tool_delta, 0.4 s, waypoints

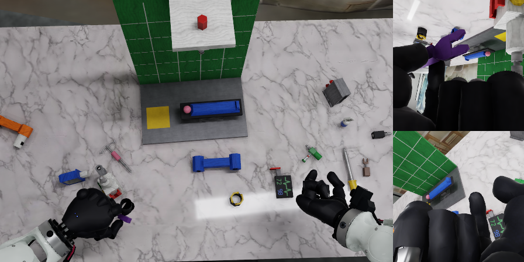R 288 939 179, 37 49 79, 92 -34 -22, 20, tips -13 -143 195, -2 -163 187, -30 -137 94, -13 -136 82, 2 -128 80. L -162 956 85, 61 77 -18, 38 -9 92, 9, tips -24 158 180, -16 163 175, -29 139 85, -18 136 76, 1 130 70. Camera 1124, 0 96 29, 100 0 0

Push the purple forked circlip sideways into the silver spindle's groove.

R480507506511479500503t501500500i500500500 L468510539507494524491t500500500i500500500
